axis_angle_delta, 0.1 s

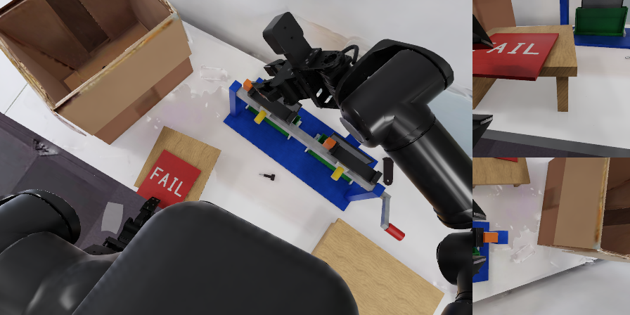R 449 108 357, 10 64 -77, 99 -16 0, 39. L 76 240 86, 81 6 -58, -58 -5 -81, 69. Camera 159 20 966, 17 9 -98, 47 -88 0

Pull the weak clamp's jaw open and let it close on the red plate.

right position: 0.0 0.0 0.0; gripper: 4.0
left position: 0.2 0.2 0.0; rotation: 0.12 -0.99 0.00 8.6; gripper: 5.5
